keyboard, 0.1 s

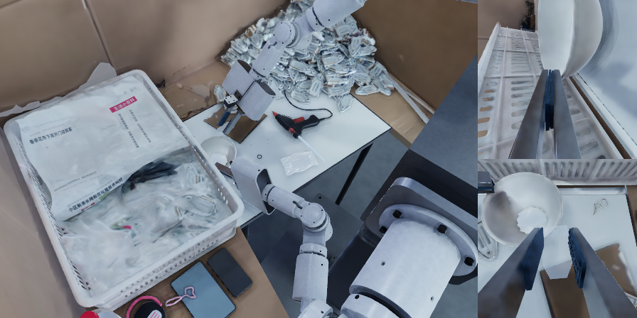R -39 897 671, -49 81 -32, -55 0 84, 25. L -54 919 541, -72 34 60, 26 94 -22, 0. Camera 985, 0 85 53, 100 0 0

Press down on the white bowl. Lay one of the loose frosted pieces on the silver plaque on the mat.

R> d4 f3 w23 e4 x4 L> r12 w1
